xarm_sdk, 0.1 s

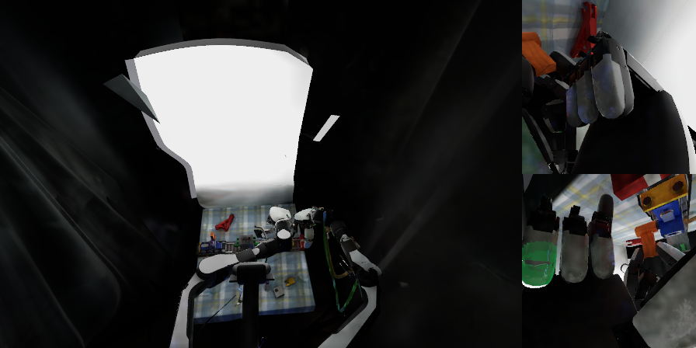R 512 -216 46, -49 63 -60, -87 -32 37, 90, tips 48 137 67, 57 20 76, 27 85 -6, 44 78 -15, 57 75 -29. L 533 -112 84, 4 -34 -94, 100 -1 4, 18, tips 38 -94 71, 42 -53 76, 19 -77 4, 34 -75 -9, 48 -74 -22. Camera -47 -45 1183, 64 0 -77, -3 -100 -3
right.set_servo_cartesian([511.6, -216.0, 46.1, 148.3, 44.7, -93.5])
right.set_gripper_position(805)
right.move_thumb(47.7, 136.8, 66.9)
right.move_index(57.2, 19.7, 76.0)
right.move_middle(27.3, 84.9, -6.0)
right.move_ring(44.1, 78.3, -15.1)
right.move_little(57.3, 75.4, -29.1)
left.set_servo_cartesian([532.8, -112.2, 83.9, 177.3, 19.6, 88.8])
left.set_gripper_position(164)
left.move_thumb(38.2, -94.0, 70.6)
left.move_index(41.6, -52.8, 76.3)
left.move_middle(19.3, -76.6, 3.8)
left.move_ring(34.3, -75.4, -8.6)
left.move_little(48.1, -74.3, -22.3)

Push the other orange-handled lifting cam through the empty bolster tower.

right.set_servo_cartesian([511.6, -215.8, 46.2, 148.3, 44.7, -93.5])
right.set_gripper_position(850)
right.move_thumb(47.8, 136.5, 67.0)
right.move_index(57.3, 20.2, 75.9)
left.set_servo_cartesian([529.1, -112.4, 82.9, 177.4, 19.5, 88.8])
left.set_gripper_position(2)
left.move_thumb(38.2, -94.1, 70.6)
left.move_index(41.6, -52.7, 76.3)
